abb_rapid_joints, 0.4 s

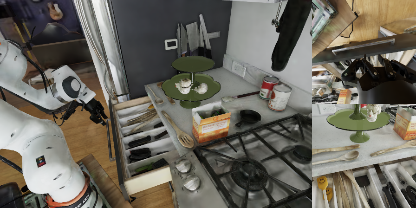R joints -7 -24 68 -158 4 150 92, 270 293 4, 28 -16 -95, 59 80 4, 50. Camera 44 -484 584, 50 66 -56, 75 -66 -11
MoveAbsJ [-7.2,-23.9,67.6,-158.0,3.7,149.7,91.9], vmax, fine, tool0;
g_MoveTo 50.1;

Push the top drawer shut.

MoveAbsJ [-22.5,-19.3,89.6,-154.8,-5.1,154.7,95.5], vmax, fine, tool0;
g_MoveTo 49.9;
